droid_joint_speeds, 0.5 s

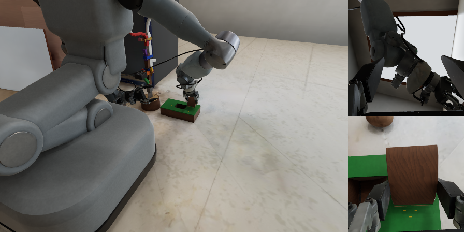R joints -48 33 -31 98 84 -15 37, 418 -295 104, 50 0 -87, -2 -100 -1, 53. L joints 32 -70 80 -55 62 -8 -76, 212 -141 235, 1 -94 34, 0 -34 -94, 72. Camera -670 -640 755, 76 33 -56, 40 -92 0

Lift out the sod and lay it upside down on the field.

[0.00, 0.05, -0.02, -0.08, -0.04, 0.02, -0.04, 0.88, 0.00, 0.00, 0.00, 0.00, 0.00, 0.00, 0.00, 0.29]
